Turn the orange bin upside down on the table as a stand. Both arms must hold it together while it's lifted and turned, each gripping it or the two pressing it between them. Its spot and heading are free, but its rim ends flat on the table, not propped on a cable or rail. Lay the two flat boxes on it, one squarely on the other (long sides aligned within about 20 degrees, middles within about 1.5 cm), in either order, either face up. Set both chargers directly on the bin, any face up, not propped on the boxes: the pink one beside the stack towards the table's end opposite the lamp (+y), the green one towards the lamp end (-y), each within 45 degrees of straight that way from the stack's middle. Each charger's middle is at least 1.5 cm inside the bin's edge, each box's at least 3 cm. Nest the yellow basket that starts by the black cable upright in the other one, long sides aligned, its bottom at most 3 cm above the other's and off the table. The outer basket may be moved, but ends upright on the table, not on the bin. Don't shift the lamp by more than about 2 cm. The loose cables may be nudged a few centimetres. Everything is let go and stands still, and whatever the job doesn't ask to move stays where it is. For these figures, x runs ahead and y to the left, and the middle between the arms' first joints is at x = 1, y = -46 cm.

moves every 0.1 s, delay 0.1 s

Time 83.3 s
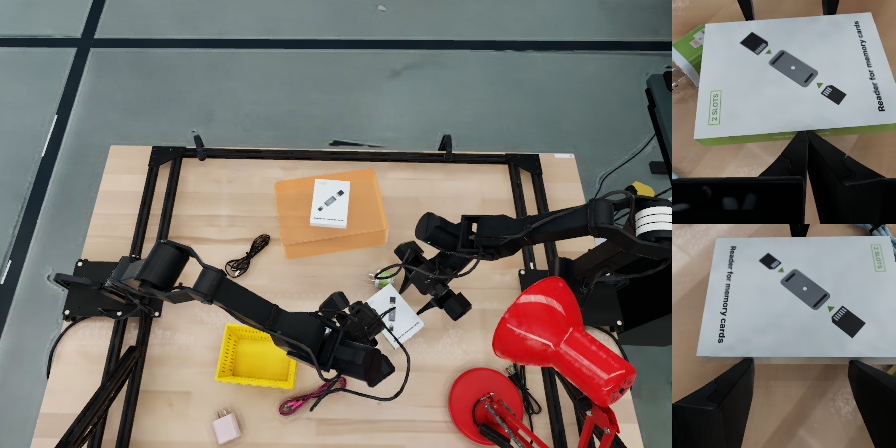C565 R538744319449575459440503580049 L519743303558572537554500416000

R494490507500505502500 L496491517501503498500
R494490507500505502500 L496491516501503499500
R493490507499505502500 L496491516500503499500
R493490507499505502500 L495491515500503499500
R494490507500505501500 L496491516501503498500
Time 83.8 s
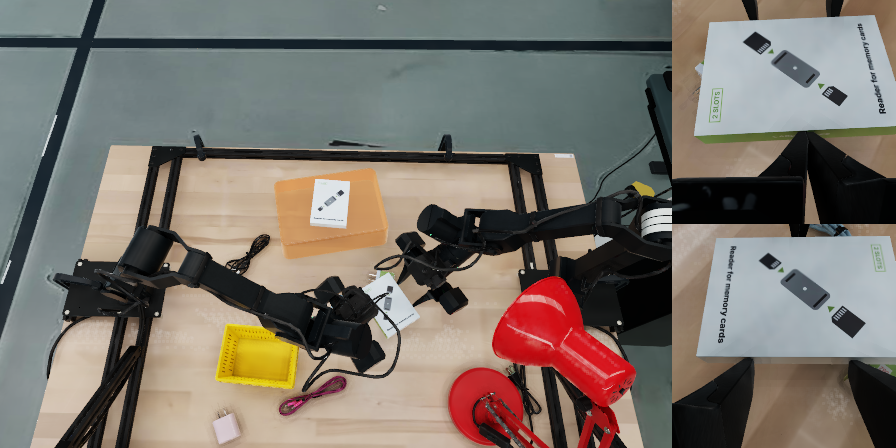C565 R536741323444575464449503586049 L516740309561572533548500412000

R493491507500504501500 L496491516501503498500
R493491507500504502500 L495492516501503499500
R493491507499504502500 L495491515500503499500
R492491507499504502500 L496491515501503498500
R492491507500504502500 L496492515501503498500
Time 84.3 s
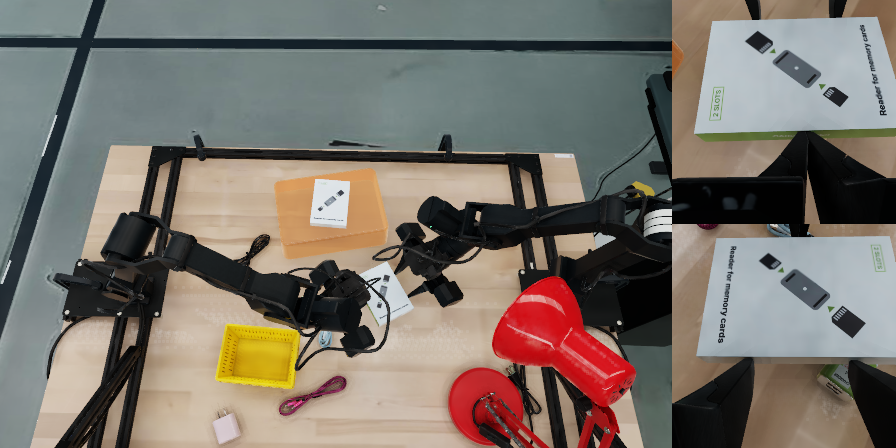C565 R534738328441575469456503590049 L513737316563572529542500409000

R493491507500505501500 L495492515501503499500
R493491508500505501500 L495491515501502499500
R494492504500503502500 L498492511
R494493505500502502500 L498494511500502498500
R493493506499503502500 L497493513500502498500
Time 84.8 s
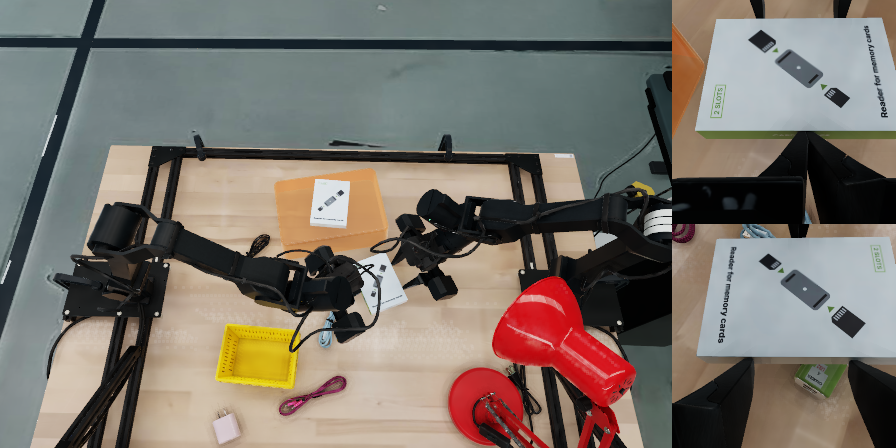C565 R532736331439575474463502593049 L510735321565572526538500408000

R492492508499504502500 L495492515501503498500
R492491508500504501500 L496491515501503498500
R491491509500504501500 L496492515
R492492508500504501500 L496492515501502499500
R492492508500504502500 L495492514501503499500
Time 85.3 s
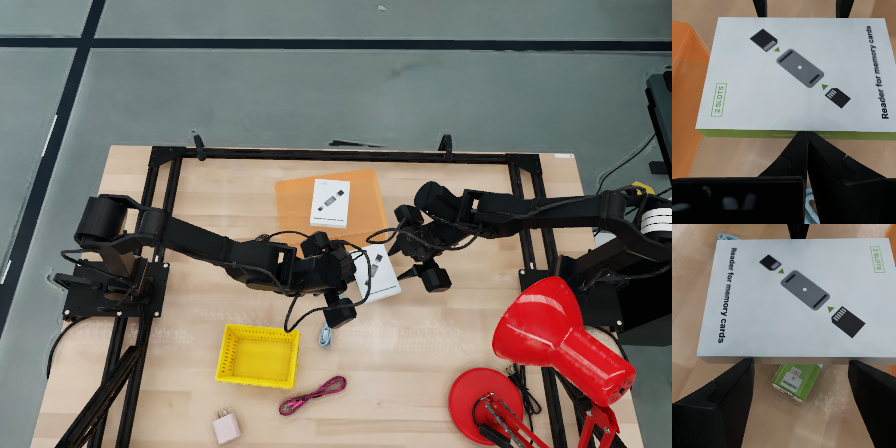C565 R529734336437575479471502596049 L507733328566571523533500406000

R493494505 L498493510
R493494505500502502500 L498493510500502498500
R492494507500503502500 L497493513500502498500
R492493509500504502500 L496493515500503498500
R491493509500503501500 L496493514501503498500
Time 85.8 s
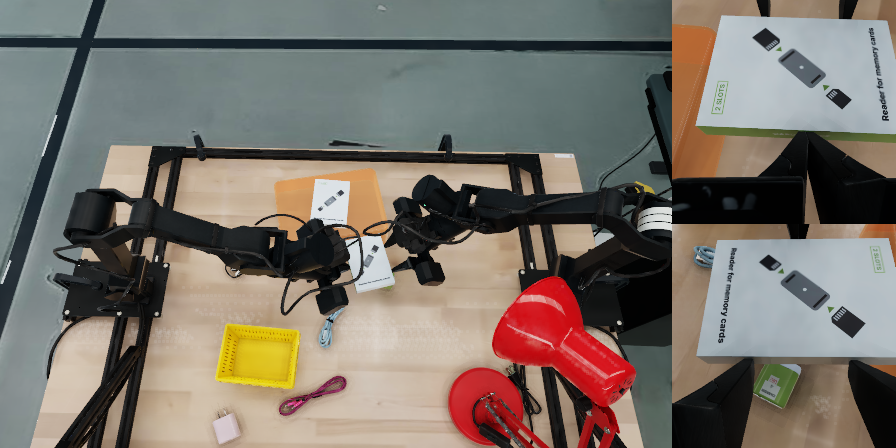C565 R527733340436575483476502597049 L504731333567571520529500404000

R491493508499503501500 L495493514501503499500
R491493509500504502500 L496493514501503498500
R491493508500504502500 L496493514501503498500
R493494506 L498494510
R493494506500502502500 L498494510500501499500
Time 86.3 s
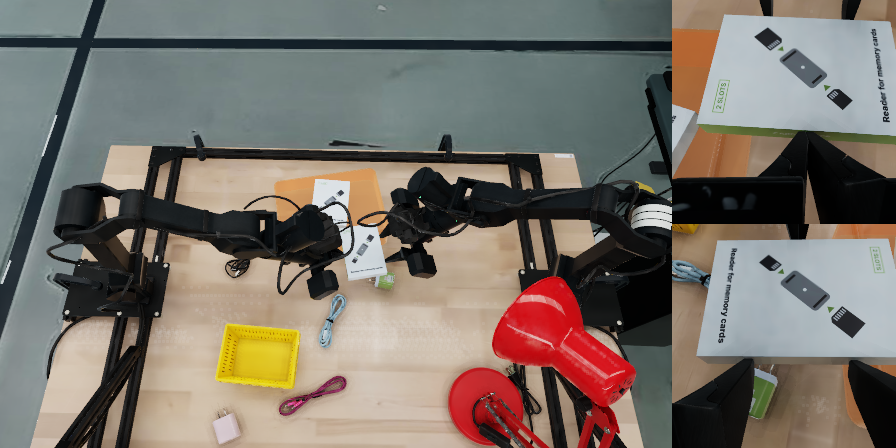C565 R524731345435575488484502599049 L501730339568571517523500403000

R492495507500503501500 L497494512500502498500
R491494509500503501500 L495494515501502498500
R490494510500503502500 L495495514501503499500
R490494509500503502500 L496495514501503499500
R491495509500503501500 L496495514501503499500
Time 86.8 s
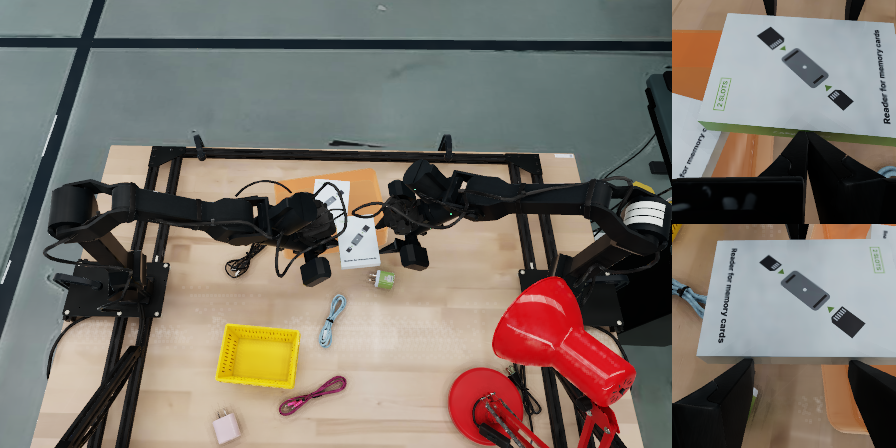C565 R522730350434575492490502599049 L498729346569571514520500402000

R491494509500503502500 L496495513501503498500
R492494506 L497495510
R492496506500501502500 L497496509500502499500
R492497508500502501500 L497496511
R491497509500503501500 L496496514501502499500
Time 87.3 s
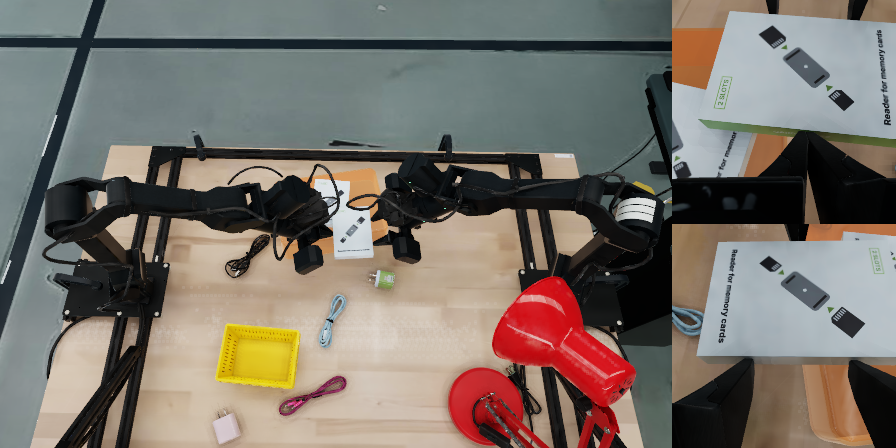C565 R519730355433574495495502600049 L495728352569571511516500401000

R490496509 L496497513501503498500
R491497509500502502500 L496497513501503498500
R491497510500503502500 L496497513501503499500
R491497509 L497496512
R491498509500502501500 L496497512501502499500
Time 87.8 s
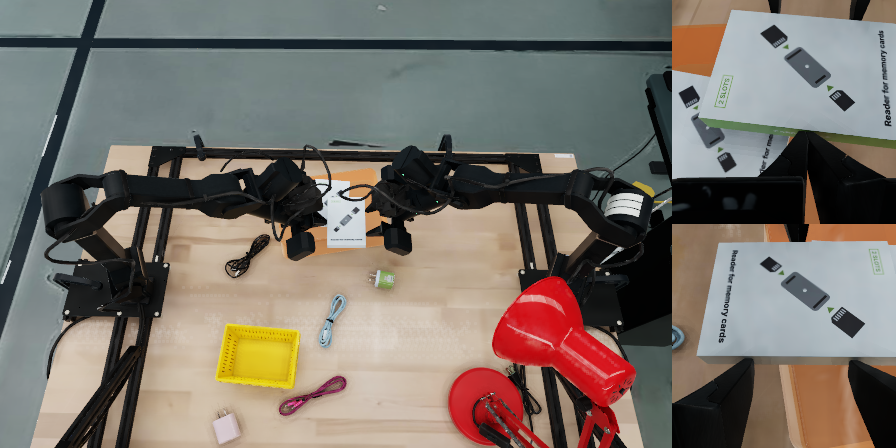C565 R516730360433574499501502600049 L492729358569571509513500401000

R491497509 L496499512501502498500
R491498509500502501500 L496499513501503498500
R491499510 L496499513
R492500507500501501500 L498498510
R492499508 L498499510500502499500
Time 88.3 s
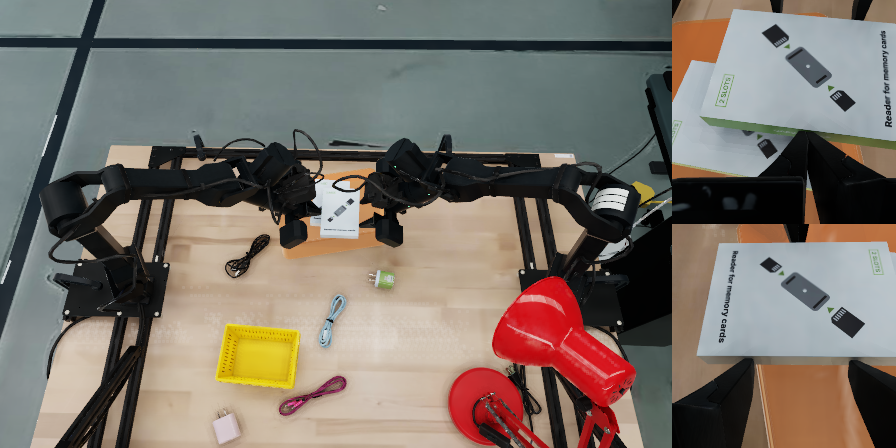C565 R513730365433574501504502600049 L489730364570571507510500401000

R491500508500501502500 L497500511
R491500509501501502500 L497501512501502499500
R493499505 L499500507
R493499504 L499500506
R493500505500500501500 L498501507501502499500
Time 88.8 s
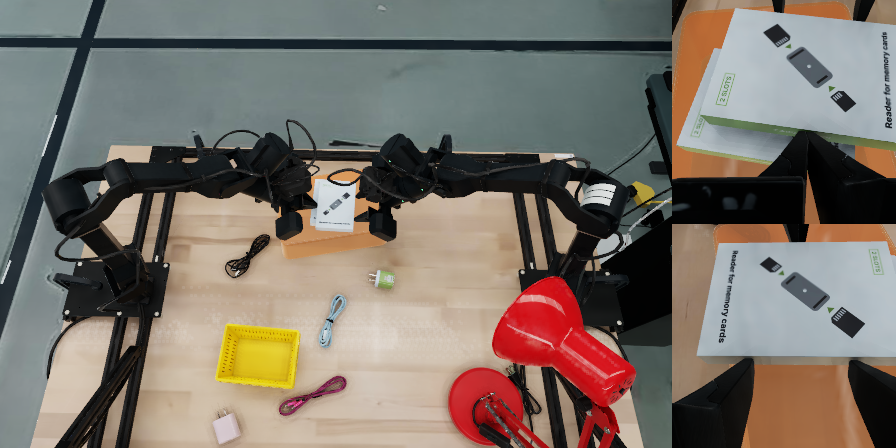C565 R511732369433574503507502600049 L487731369570571506509500400000

R493500506 L498500508
R494499505 L499500506
R494500504500500501500 L500500505
R494500504 L500501505
R494499504 L499501505
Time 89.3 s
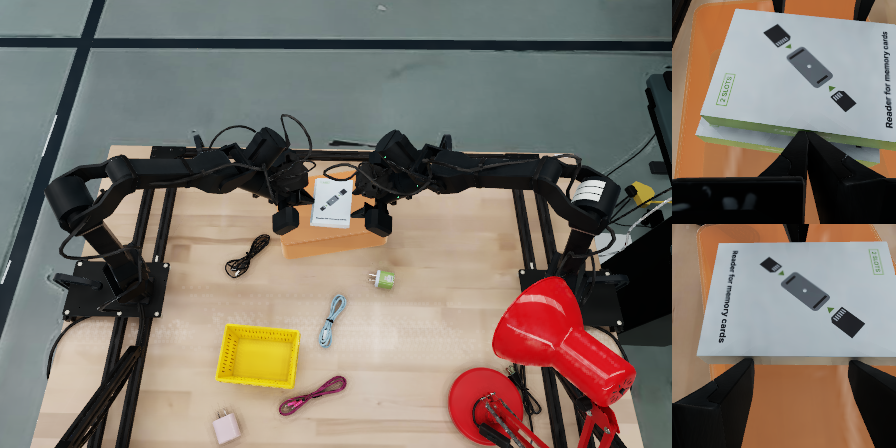C565 R509734372433574504508502600049 L485733372570571505508500400000

R494499503 L500500504
R495499503 L500499504500502499500
R495499502501500502500 L501499504
R496498501 L502498503
R498500500500500501500 L500499501
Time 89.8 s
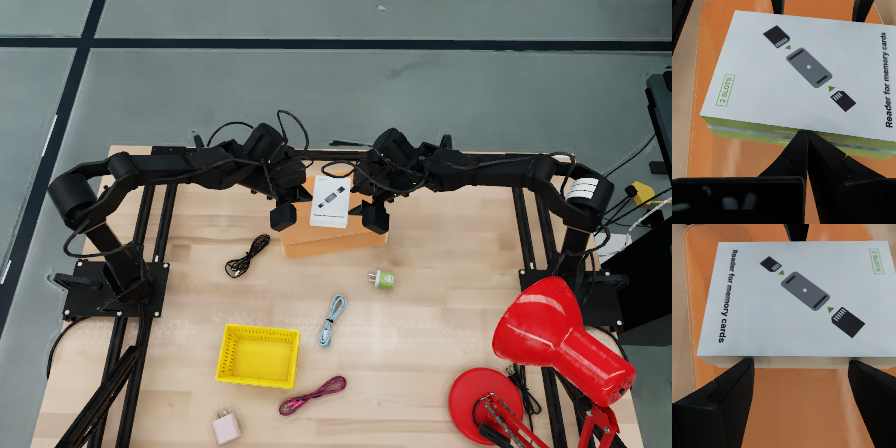C565 R508735374433574505509502600049 L484733375571571504506500400000

R499500499499500500500 L499501500500500500500
R500501499 L498502501
R501502499500500499500 L498502500500499501500
R501502499 L498502500
R503501499 L498500500
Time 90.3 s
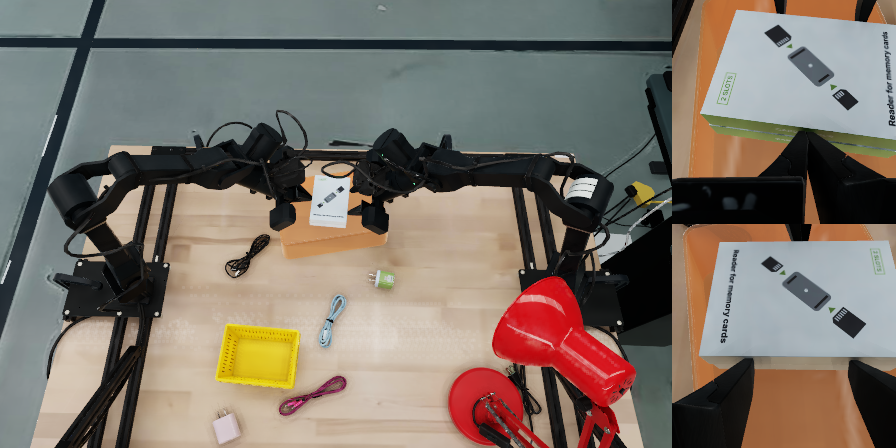C565 R508735374432574504508502600049 L484734375571571505506500400000

R504499500 L496499500
R505498500 L495499500
R504498500 L495499499
R503500500 L497500499
L499499500
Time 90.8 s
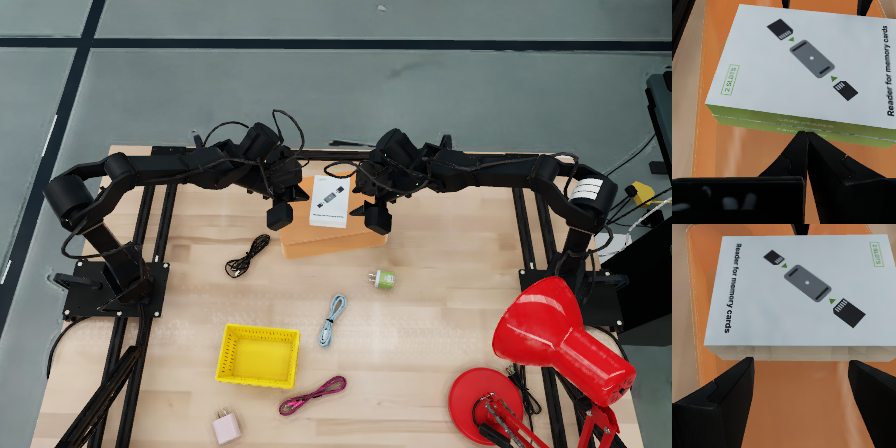C565 R510734374433574504509502600049 L482733375571571505507500400000

hold
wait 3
R502494500 L499495499
R503489499 L497489500
R503486500 L497486500
R503486500499500500519 L496486500500500500540
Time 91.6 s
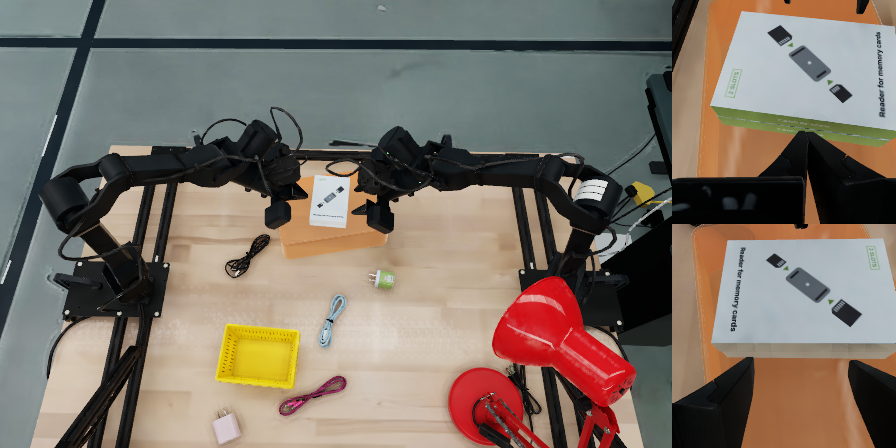C565 R511731373433574504509502600049 L481730375571571505507500400000

R504486499499500500519 L496486500500500500540
R504485499500500500512 L496485500500501500540
R504485500 L496486499500501500540
R504487500 L496487499500500500536
R502492500 L497493500500500500522
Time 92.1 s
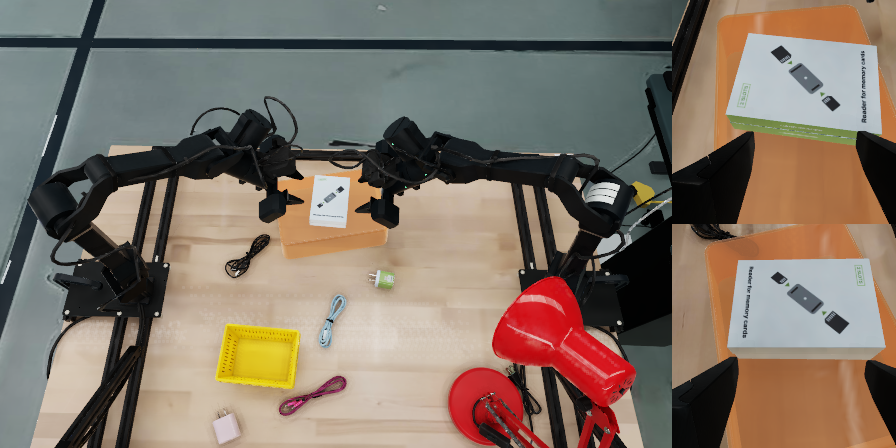C565 R512725373433574504509503600068 L479724375571571504506500400064

R500497500 L499497501500500500507
hold
hold
hold
L502501497
L505502489499502501500
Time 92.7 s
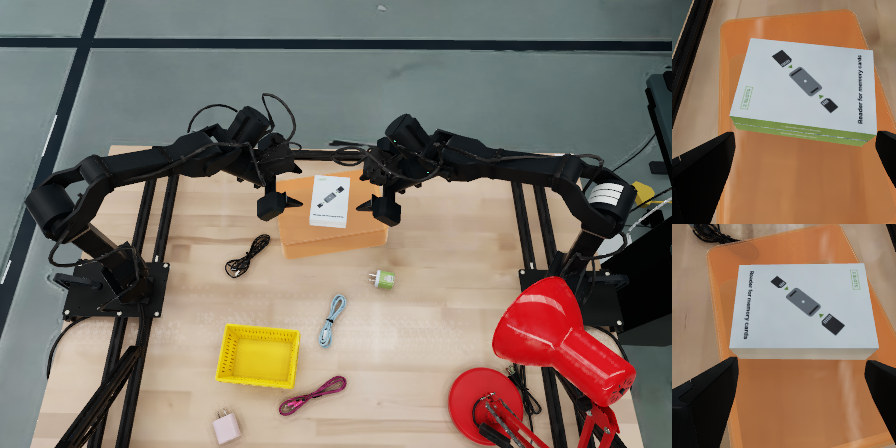C565 R513723373433574504509503600068 L479722375571571504506500400078

L510503479499505503500
L514503468498508504500
L517504456498511506500
L517505447498513508500
L516505438499515509500
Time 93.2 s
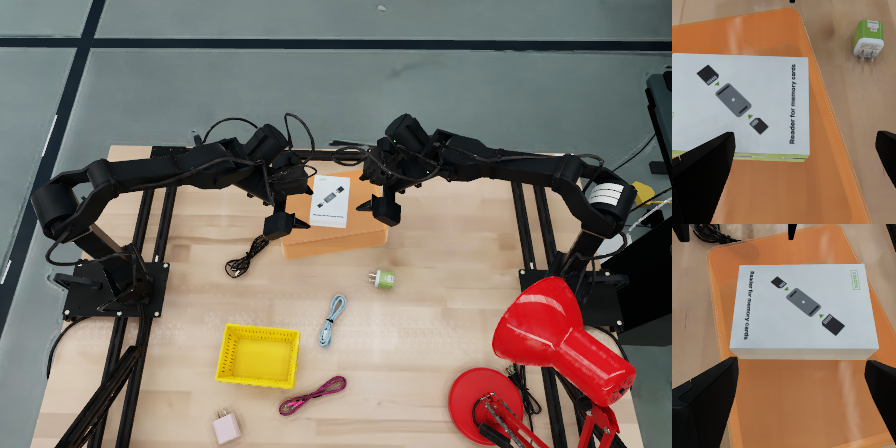C565 R513723373433574504509503600068 L486724357564576492490497401078

L512506430499517509500
L507506423500518510500
L500506419502519511500
L493505417503520511500
L485504417504521511500
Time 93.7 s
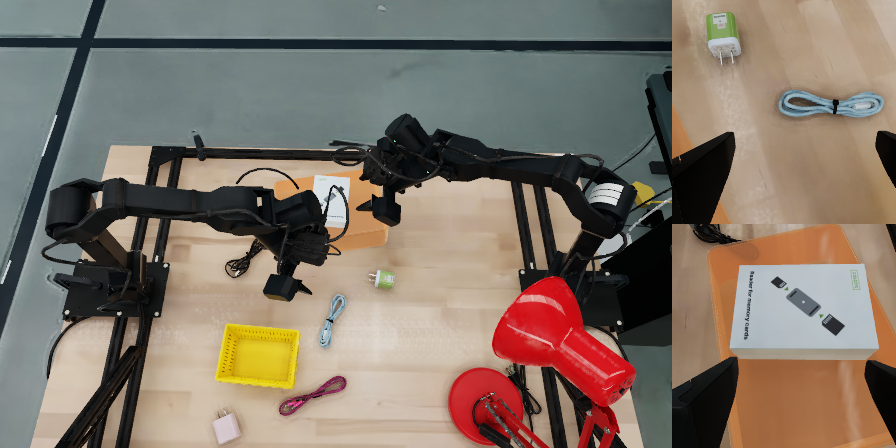C565 R513723373433574504509503600068 L488726319544587476459495409078

L477504418505521510500
L469503421507521510500
L463502427508521509500
L459501434508520508500
L456501442508519506500
